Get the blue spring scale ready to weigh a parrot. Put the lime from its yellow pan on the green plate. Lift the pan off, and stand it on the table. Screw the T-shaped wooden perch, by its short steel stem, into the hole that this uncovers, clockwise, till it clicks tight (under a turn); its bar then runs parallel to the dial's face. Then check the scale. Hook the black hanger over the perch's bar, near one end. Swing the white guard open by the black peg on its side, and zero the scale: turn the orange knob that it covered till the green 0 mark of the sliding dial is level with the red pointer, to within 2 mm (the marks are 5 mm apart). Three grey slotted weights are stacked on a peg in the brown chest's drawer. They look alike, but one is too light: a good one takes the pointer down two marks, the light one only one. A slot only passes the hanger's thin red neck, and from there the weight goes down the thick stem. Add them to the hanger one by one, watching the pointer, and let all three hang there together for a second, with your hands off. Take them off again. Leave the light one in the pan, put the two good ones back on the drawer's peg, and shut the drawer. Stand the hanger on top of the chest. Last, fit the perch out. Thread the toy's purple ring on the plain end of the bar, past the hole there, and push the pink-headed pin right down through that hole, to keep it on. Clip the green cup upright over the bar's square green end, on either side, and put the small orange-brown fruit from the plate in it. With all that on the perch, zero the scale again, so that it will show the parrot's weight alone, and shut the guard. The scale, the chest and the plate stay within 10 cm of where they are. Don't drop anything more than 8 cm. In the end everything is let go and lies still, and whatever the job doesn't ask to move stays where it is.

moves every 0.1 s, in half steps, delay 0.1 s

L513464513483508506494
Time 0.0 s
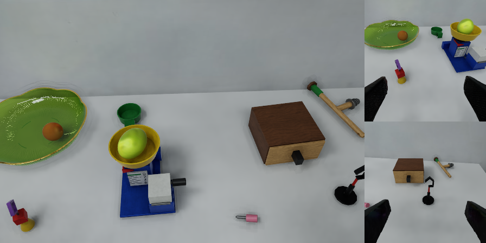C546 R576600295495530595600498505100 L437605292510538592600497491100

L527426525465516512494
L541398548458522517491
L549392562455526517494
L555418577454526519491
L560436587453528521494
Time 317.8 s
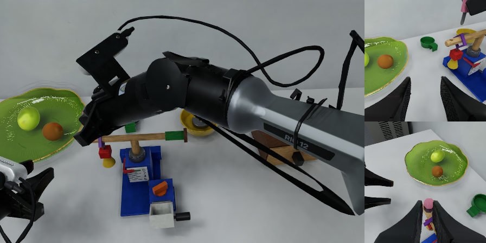C546 R456591340430561536547502588012 L436609327535536586592501462037

R486510501506500501500 L503506495
R486510501506500501500 L501504494
R487508499 L501504494
R489504498 L501504494
R492502498 L503504495
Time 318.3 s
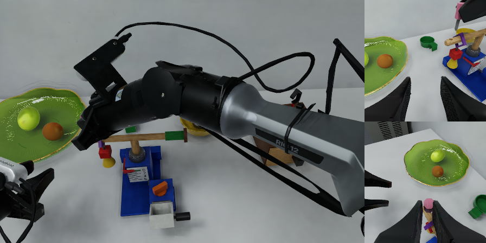C546 R454594340430561537548502588012 L436609327535537586592501462037

R494500499 L502504497
R494498499 L502502497
R494500499 L500502496
R494500499 L500502496
R495498497 L502502497
R495498497 L502502497
R495498497 L502502497
R494498499 L500502496
R495498497 L500502496
R495498497 L502502497
R495498497
R495498497
R495498497
R497498498
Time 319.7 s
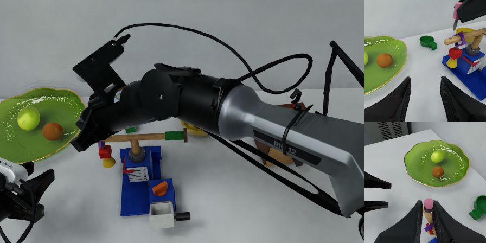C546 R453594340429560537548502588012 L436609327536537586592500462037

hold
hold
hold
R501506503
R501512503
R499516502
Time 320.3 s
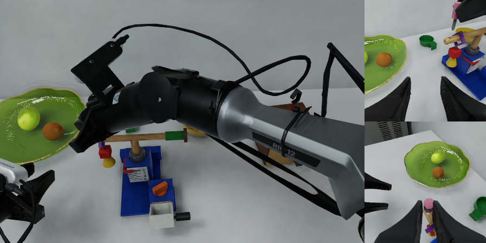C546 R453594340429560538548500588012 L436610326536537586592500462037

R499520502
R497518501
R497518501
R497518498
R497518498
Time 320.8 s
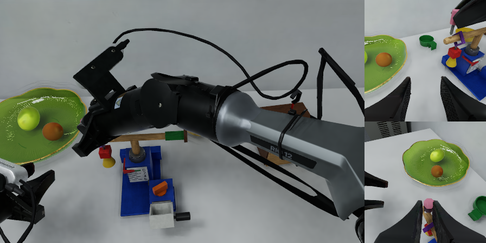C546 R453597341430560539547499588012 L436610326536537586592500462037

R497518498
R498518499
R498516499
R498512499
R498510499
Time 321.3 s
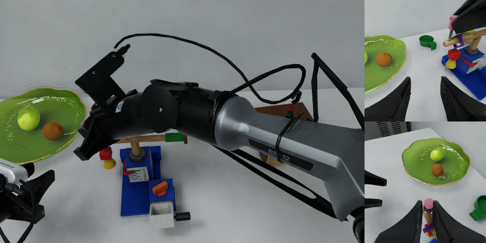C546 R453598341429559539547498588012 L436610326536537586592500462037

R498508499
R498508499
R498510499
R498508499
R498508499
R499508497
R498508499
R498508499
R499508497
R499508497
R498508499
R498508499
R499506497
R499506497
R498508499
R498508499
R499506497
R499506497
R498508499
R498506499
R498506499
R499508497
R498506496
R496506495
R497506493
R497506493
R498508496
R499506497
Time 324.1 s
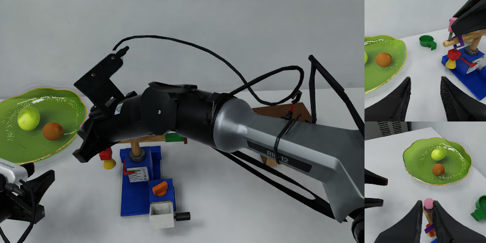C546 R453599340429559539547499588012 L436610326536537586592500462037

R500506500
R500506500
R500506500
R500506500
R500506500
R500506500
R500506500
R501504498
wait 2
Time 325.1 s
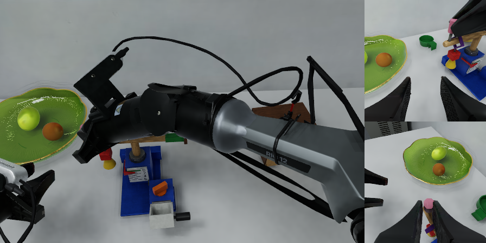C546 R453600340429560538547499588012 L436610326536537586592500462037

hold
R500506500
R500510500
R498512499
R500514500
R500516500
R500516500
R498512499
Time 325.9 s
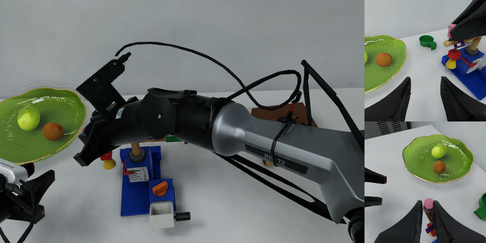C546 R453602340430560538548501588012 L436610326536537586592500462037

R500512500
R500512500
R499512502
R499512502
R500510500
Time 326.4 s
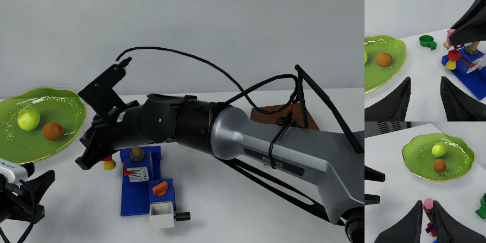C546 R453604340429560538548501588012 L436610326536537586592500462037

R500506500
hold
hold
hold
hold
hold
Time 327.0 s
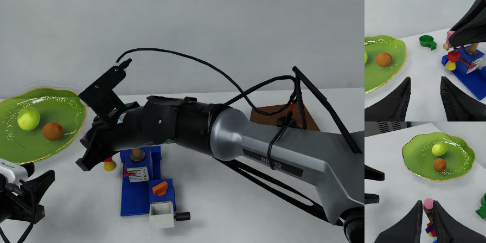C546 R453604340429560538548500588012 L436610326536537586592500462037

R500496500
R500488500
R500488500
R500488500
R500488500501498498514
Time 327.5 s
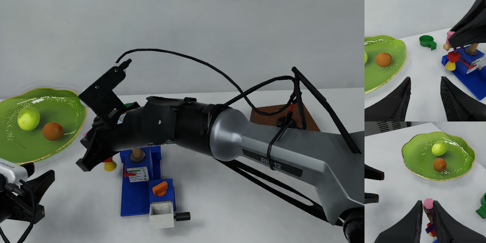C546 R453605340430560538548500588012 L436610326536537586592500462037

R498488499501498498512
R500490500500498500508
R499490502
R499490502
R499492502
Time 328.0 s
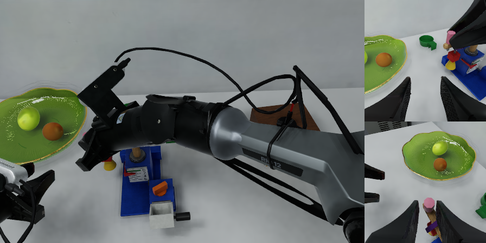C546 R453604340430560538547500588022 L436610326536537586592500462037

R512472495
R523452488
R540440487500502500500
R551436488
R572452496496508502500
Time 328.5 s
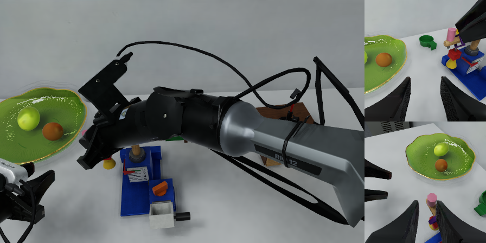C546 R456599337430561537547500588022 L436610326536537586592500462037

R586470500493510503500
R594482502492512505500
R593484504491514507500
R591482503491514507500
R592480506493514508500
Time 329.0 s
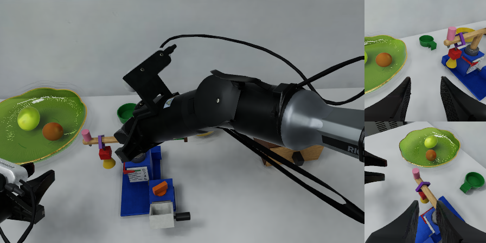C546 R473596337432563538553505585022 L436610326536537586592500462037

R592482506493514508500
R591486503493514508500
R591488500491512507500
R590496502489514507500
R590502502489516507500
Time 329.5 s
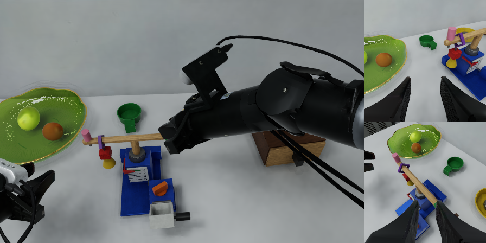C546 R491595338434563542561512578022 L436610326536537586592500462037

R589506504488518509500
R585516506485520510500
R581524509484520511500
R575528507484520511500
R551518505489514510500
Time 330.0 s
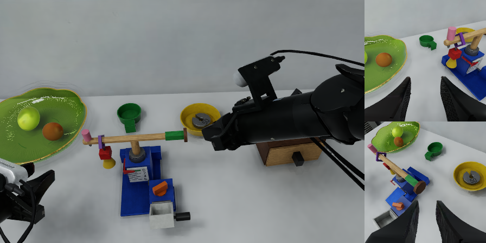C546 R510600340438564545571523566022 L436610326536537586592500462037

R540512503492512509500
R533510503493510508500
R533510503493510508500
R528508503493510508500
R522508502494508506500
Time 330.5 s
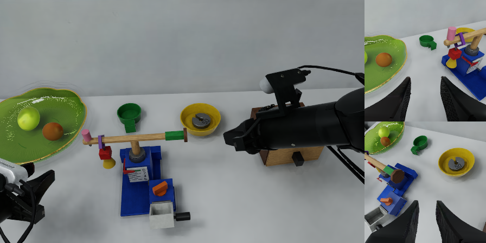C546 R518604341440565546576530557022 L436610326536537586592500462037

R519506500494506506500
R516506500497504505500
R516506500497504505500
R516508500495504504500
R515508502495504504500
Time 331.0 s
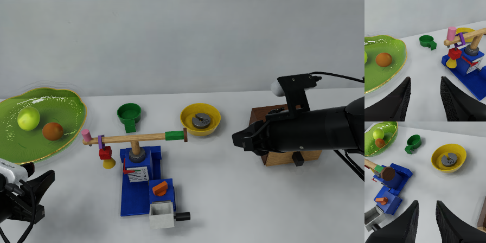C546 R522606342441565548578533553022 L436610326536537586592500462037

R509504501495504504500
R505504499
hold
hold
hold
hold
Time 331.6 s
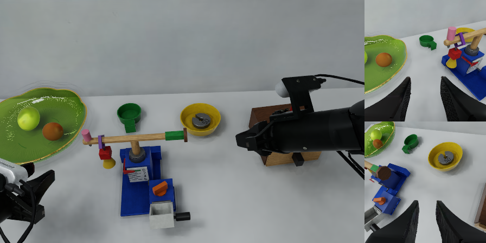C546 R524607342441565548579534551022 L436610326536537586592500462037

hold
hold
hold
hold
L497488512492486502505
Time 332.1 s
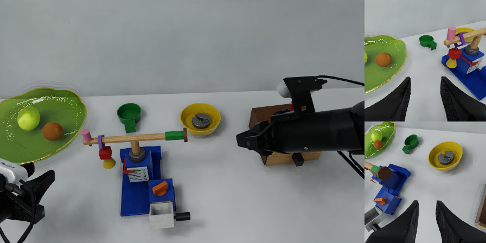C546 R524607342441565547579535550022 L436610326536537586592500462037

L493474524485472502505
L487464537480458502507
L480460546481450500505
L484454558477452500509
L491448569474454501507
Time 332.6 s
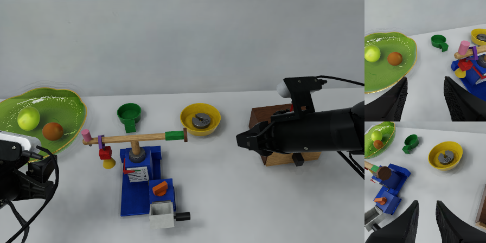C546 R524607342441565547579535550022 L436604332517547587598501480048

L503450576471470502512
L516460575472480504509
L514482548478492501500
L506498522485500498500
L511494532483504497500
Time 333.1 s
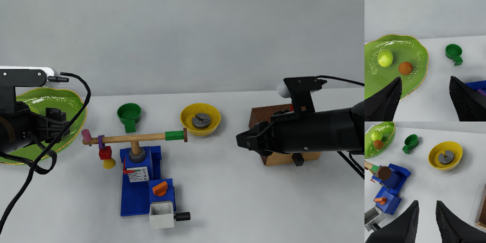C546 R524607342441565547579535550022 L436596345500560580600503497061

L512492530486506496500
L524488549481506496508
L532492561479502497508
L535494574472500500500
L543510572472498500506
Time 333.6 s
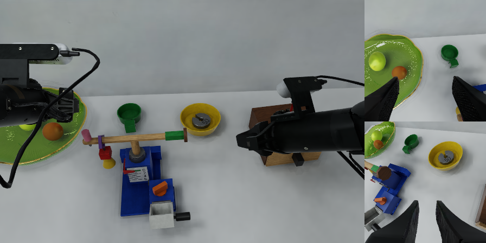C546 R524607342441565547579535550022 L440594354504569573600500495069

L549526566474496501506
L552538561475492499500
L551546558477490500505
L552546557479488499505
L553548555481488500500
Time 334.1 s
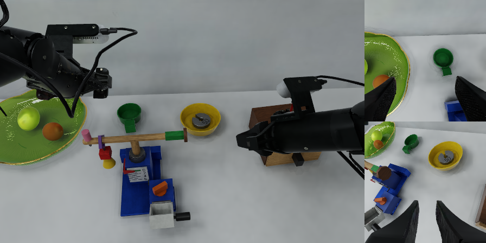C546 R524607342441565547579535550022 L450600368501580560600499499078

L551554551483488501500
L547558546485490502500
L544558540486490501500
L530542527490494501500
L520538517495496501500
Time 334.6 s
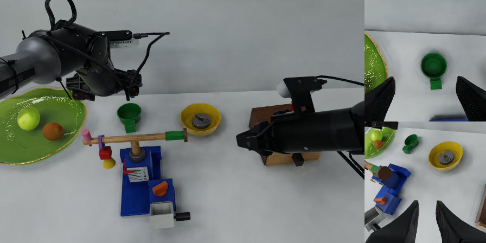C546 R524607342441565547579535550022 L459611377497586551600500507079

L514536511
L513536510
L514530511
L514526508
L512522507
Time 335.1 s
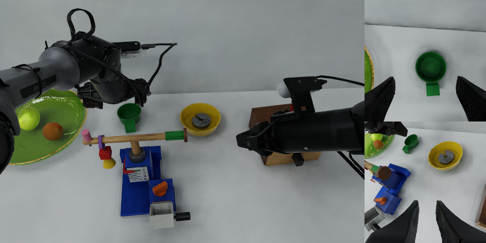C546 R524607342441565547579535550022 L461619379495587548600500509079

L510522506
L511522504
L510520503
L510520503
L508514502
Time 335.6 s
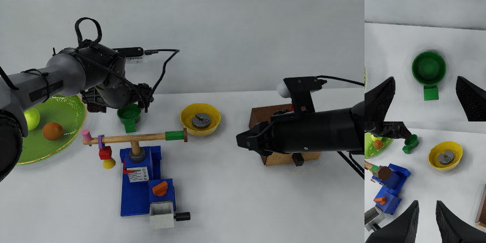C546 R524607342441565547579535550022 L462622380495587549600500509079

L508510502
L508506502
L506504501
L506504501
L506502501
L506502501
L506502501
L506502501
L506502501
L505502503
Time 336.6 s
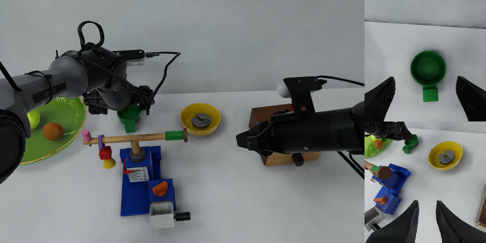C546 R524607342441565547579535550022 L463623380495587549600500509079

L503502502
hold
L501498503
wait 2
L501512517500498500500
L500522531500496500500
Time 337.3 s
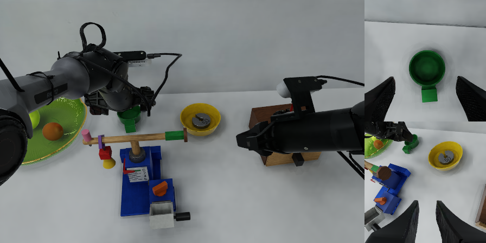C546 R524607342441565547579535550022 L463624380495587549600501509079

L500528535500494500500
L496528526
L493526517
L493520512
L494514510
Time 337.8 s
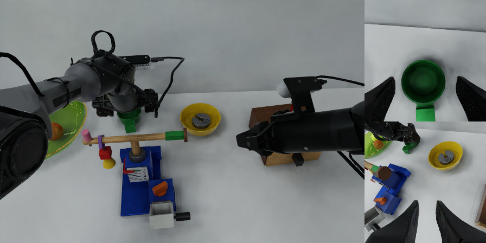C546 R524607342441565547579535550022 L464631385494587549599501510079

L494510510
L496510511
L496510511
L496510511
L495504509
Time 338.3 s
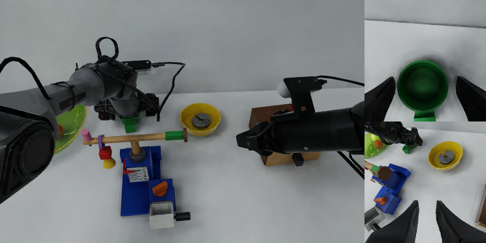C546 R524607342441565547579535550022 L464634385494588548599501510079

L495498509
L495494509
L493494508
L494496506
L494496506
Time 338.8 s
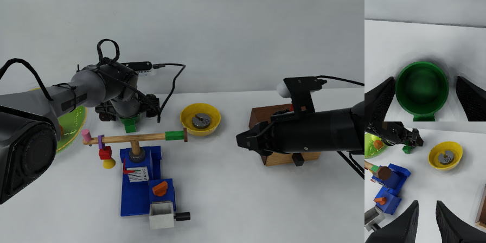C546 R524607342441565547579535550022 L464635386494587548599501510079

L494496506
L494496506
L494496506
L494496506
L494494506
L494494506
L494494506
L495496504
L495496504
L493496503
L495496504
L493498503
L495496504
L493496503
L493496503
L493498503
L496496502
L496496502
L496496502
L496496502
L496498502
L496498502
L496498502
L496498502
L496498502
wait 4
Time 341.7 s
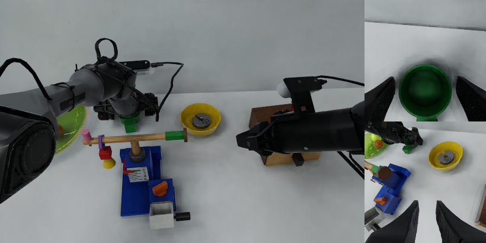C546 R524607342441565547579535550022 L463635386494587549599501511079

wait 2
L503500499500500500492
L501500498500500500492
L501500498500500500485
L503500499500500500485
L501500498500500500485
L501500498500500500485
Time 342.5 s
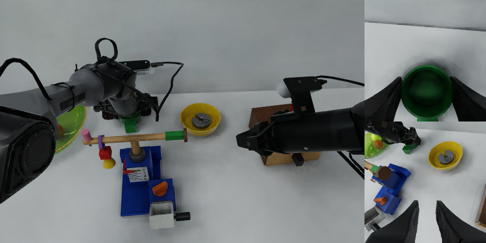C546 R524607342441565547579535550022 L463635387494587549599501511059

L501500498498500499485
L501500498498500499492
L501500498500500500492
L508464491498498499492
L514426480
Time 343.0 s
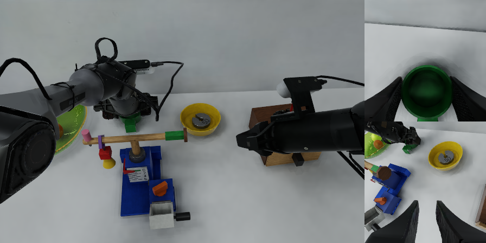C546 R524607342441565547579535550022 L463634387494587549599501511058

L519394472
L527374470
L537376461
L542386453498504499490
L555406435497506498490
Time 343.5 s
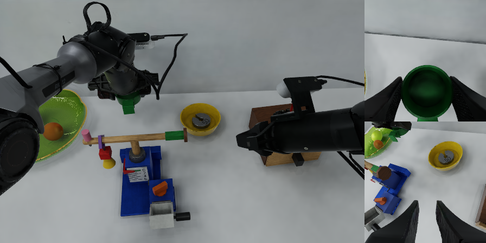C546 R524607342441565547579535550022 L466614383493587549599501513058

L570420421497508498490
L575446417497508498490
L571470416496506500490
L563484421496506500490
L539492442
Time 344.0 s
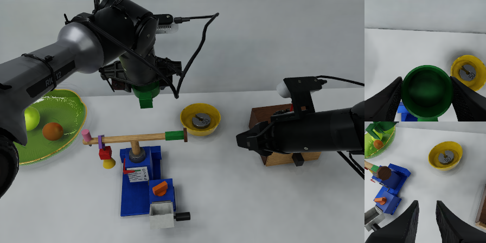C546 R524607342441565547579535550022 L480600370497587550600500507058

L537490445
L536490447499502502490
L537490445498504503490
L537490450
L527492458
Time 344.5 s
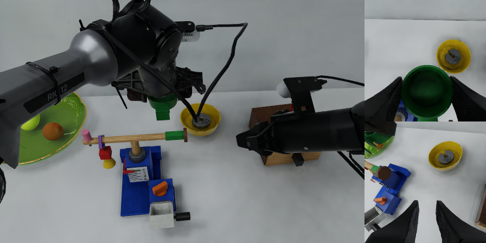C546 R524607342441565547579535550022 L488598360498587550600500504058

L517494468
L507506476497500501490
L501514482
L501518487
L503516490
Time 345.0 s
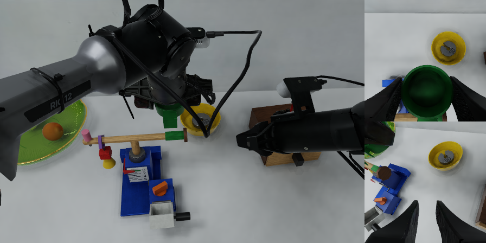C546 R524607342441565547579535550022 L491599356498587549600501503058

L507514492
L508516491
L508514491
L505508491
L504504493
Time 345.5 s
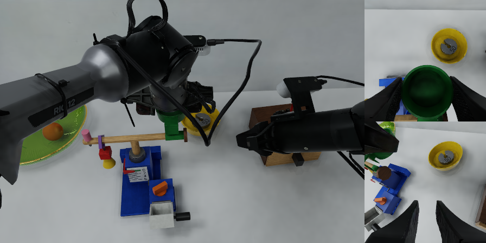C546 R524607342441565547579535550022 L492602355498587549600501503058

L501502494
L501502494
L503502495
L503502495
L501502494
L501502494
L503502495
L503500495
L503500495
L501500494
L501502494
L503500495
L503500495
L501500494
L501500494
L503500495
L503500495
L501500494
L501500494
L503500495
L503502495
L501500494
L503500495
L501500494
L501500494
L503500495
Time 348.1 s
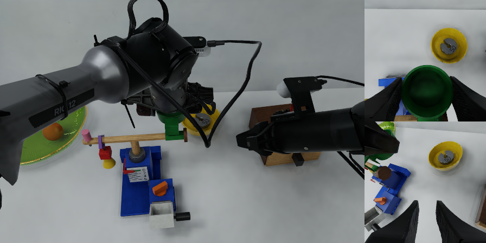C546 R524607342441565547579535550022 L492602355498587549600501503058

L503500495
L501500494
L501500494
L503500495
L503500495
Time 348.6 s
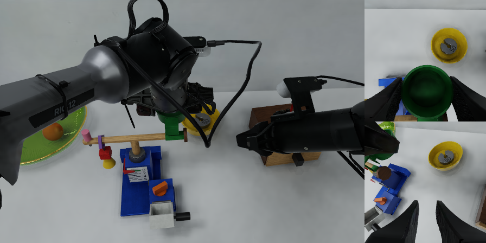C546 R524607342441565547579535550022 L492602355498587549600501503058

L501500494
L501500494
L506504494
L508506495500498500490
L508510495
L506514494
L503516495
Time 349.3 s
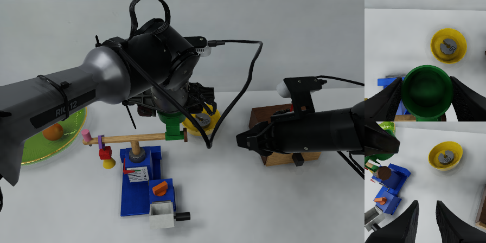C546 R524607342441565547579535550022 L492602355498587549600500504058

L503520495
L504516493
L503514495
L504510493
L502510492
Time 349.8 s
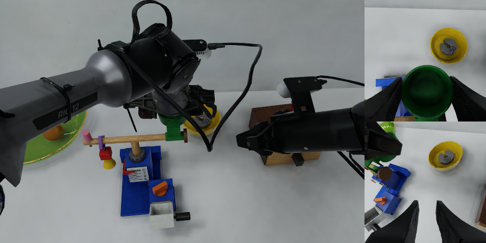C546 R524607342441565547579535550022 L492604355498587549600500505058

L501508494
L501508494
L503508495
L503508495
L503508495
L501506494
L503508495
L503506495
L503506495
L500506496
L500504496
L500504496
L500504496
L500504496
L500504496
L502504497
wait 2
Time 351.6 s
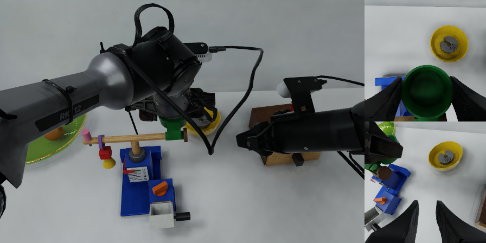C546 R524607342441565547579535550022 L492605355497587549600501504058

hold
L500508500
L500514500
L500520500
L500522500
L500516500
L502514501
L502516501
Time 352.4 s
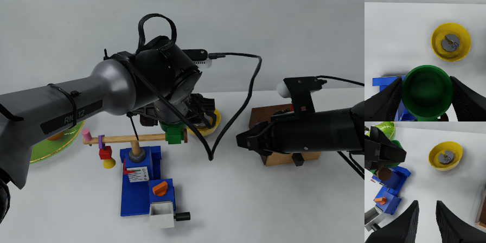C546 R524607342441565547579535550022 L492608355497587549600501504058

L502514501
L500514500
L499516502
L499514502
L500510500
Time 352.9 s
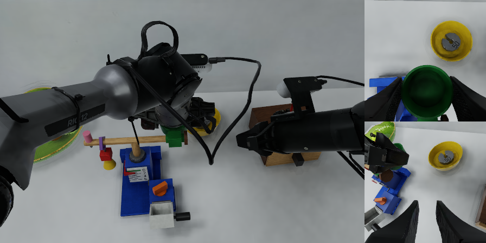C546 R524607342441565547579535550022 L493610355497587549600500504058

L500506500
hold
hold
hold
L499504502
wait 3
